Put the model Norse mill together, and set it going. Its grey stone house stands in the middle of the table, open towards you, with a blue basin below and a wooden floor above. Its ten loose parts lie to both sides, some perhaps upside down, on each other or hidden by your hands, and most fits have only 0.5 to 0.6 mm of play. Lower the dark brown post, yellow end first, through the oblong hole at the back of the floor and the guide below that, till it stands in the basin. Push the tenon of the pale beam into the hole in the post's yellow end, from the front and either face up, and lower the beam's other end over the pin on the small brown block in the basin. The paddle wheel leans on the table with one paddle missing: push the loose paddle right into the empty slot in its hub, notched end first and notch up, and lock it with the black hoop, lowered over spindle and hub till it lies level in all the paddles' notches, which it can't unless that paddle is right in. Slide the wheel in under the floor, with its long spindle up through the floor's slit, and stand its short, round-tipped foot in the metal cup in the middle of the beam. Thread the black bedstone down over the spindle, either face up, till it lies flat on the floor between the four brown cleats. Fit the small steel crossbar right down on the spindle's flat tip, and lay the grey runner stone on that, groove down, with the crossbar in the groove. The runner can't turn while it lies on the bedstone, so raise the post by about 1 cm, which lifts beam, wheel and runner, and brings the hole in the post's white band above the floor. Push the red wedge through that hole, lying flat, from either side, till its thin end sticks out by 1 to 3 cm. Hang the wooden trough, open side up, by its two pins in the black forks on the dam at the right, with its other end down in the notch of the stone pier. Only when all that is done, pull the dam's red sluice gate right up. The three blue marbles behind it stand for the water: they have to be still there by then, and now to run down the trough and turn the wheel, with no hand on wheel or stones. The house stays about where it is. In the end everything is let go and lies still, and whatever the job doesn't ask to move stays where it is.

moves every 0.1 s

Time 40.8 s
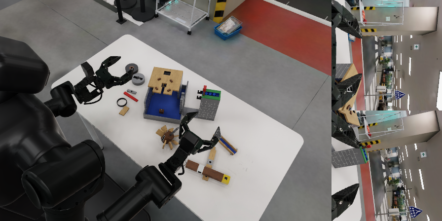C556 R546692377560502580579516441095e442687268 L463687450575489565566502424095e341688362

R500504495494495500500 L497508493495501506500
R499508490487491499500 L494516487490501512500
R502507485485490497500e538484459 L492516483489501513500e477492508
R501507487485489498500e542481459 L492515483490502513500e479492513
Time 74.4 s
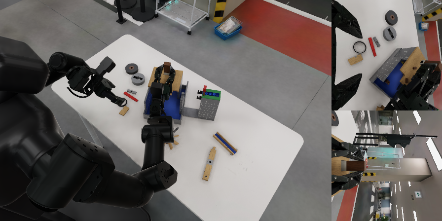C556 R503696450519487597598500481030e484680306 L450720423547582532557499418095e346681400

R499506500
R499505500
R500503500
R500502500
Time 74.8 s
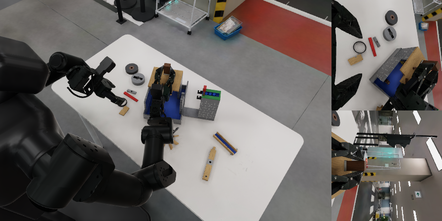C556 R503698450519487597598500481030e483680307 L450720423547582532557499418095e346681400

R500503500
R500503500e504498501
R500503500e504498500
R499503500
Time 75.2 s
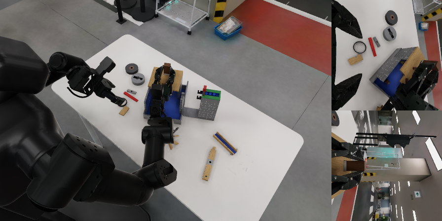C556 R503697450519486597598500481030e484680308 L450720423547582532557499418095e346681400

R499503500
R499503500
R500503500
R500503500
R499503499499500500514
R499503499499500500514
R499503500499500500512
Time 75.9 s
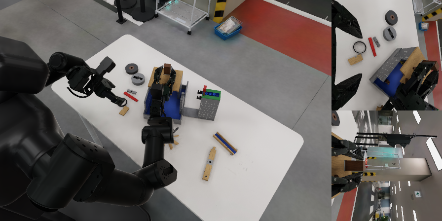C556 R503698450519487597598500480039e484680308 L450720423547582532557499418095e346681400

R499503500500500500506
R499503499
R499503500
R499503500
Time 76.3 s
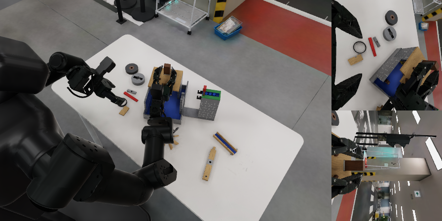C556 R503697450520486597598500480043e484680307 L450720423547582532557499418095e346681400

R499503500
R497498486
R495493472
R496493464496499500500
R497497464493499501500
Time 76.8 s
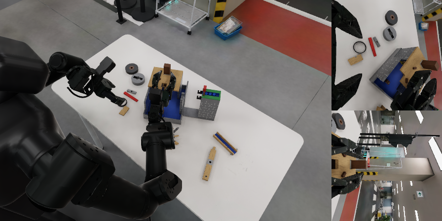C556 R502697440520492598598499480043e489679295 L450720423547582532557499418095e346681400

R499496466493499502500
R499498466491499502500
R500498465490499502500
R501496463489499502500
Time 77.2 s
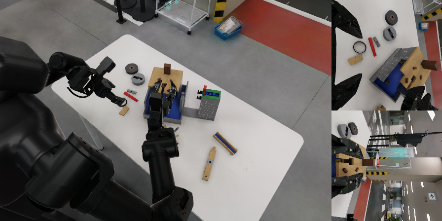C556 R502698425519508598598500481043e497672279 L450720423547582532557499418095e346681400

R501495477493500500500
R502495477495500500500e507487478
R501500470492500502500e508482472
R505500464490500502500
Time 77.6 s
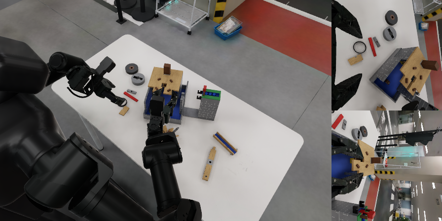C556 R503699414519520596598500480043e502664268 L450720423547582532557499418095e346681400

R502496478495500501500
R504498478496500500500
R504503471493500501500
R508504465492500501500
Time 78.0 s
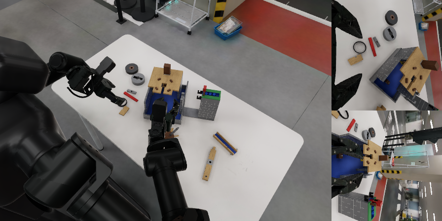C556 R504701402519530593598500480043e505655260 L450720423547582532557499418095e346681400

R504500479496500501500
R505502480497500500500
R507504473496500501500
R510507467495501501500
